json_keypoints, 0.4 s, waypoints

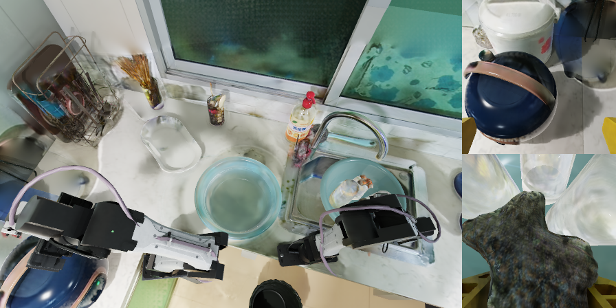R 112 -483 18, 55 -9 -83, -14 -99 2, 50. L 41 420 395, 17 79 -60, 98 -21 0, 94. Camera -120 31 972, 49 -3 -87, -8 -100 -1
{"right": {"points": [45.8, -471.6, 117.4, 117.0, -448.1, 17.3, 107.3, -517.4, 18.7]}, "left": {"points": [20.5, 325.8, 466.5, 96.3, 408.2, 395.0, -15.1, 431.8, 394.8]}}

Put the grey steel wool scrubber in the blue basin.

{"right": {"points": [47.9, -470.9, 107.3, 114.3, -462.7, 6.5, 110.1, -492.9, 5.9]}, "left": {"points": [20.6, 325.5, 466.1, 96.9, 407.5, 394.7, -14.5, 431.6, 394.2]}}
